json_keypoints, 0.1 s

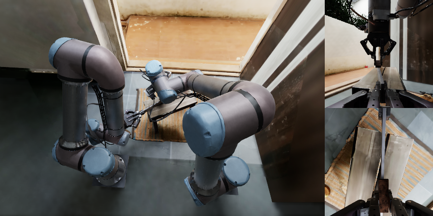R 427 28 256, 14 -17 -97, 79 62 1, 19. L 327 154 219, 58 -82 0, -82 -58 0, 7. Camera -133 19 1153, 47 2 -88, 6 -100 1
{"right": {"points": [409.7, 49.1, 372.5, 411.9, 16.3, 255.5, 442.2, 40.1, 255.8]}, "left": {"points": [257.5, 252.0, 219.0, 315.6, 146.1, 218.8, 338.0, 161.9, 218.7]}}

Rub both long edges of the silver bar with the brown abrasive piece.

{"right": {"points": [467.5, -27.9, 369.8, 480.6, -60.1, 254.5, 496.3, -47.8, 254.6]}, "left": {"points": [257.4, 252.0, 218.8, 318.4, 148.1, 218.7, 335.1, 159.9, 218.6]}}
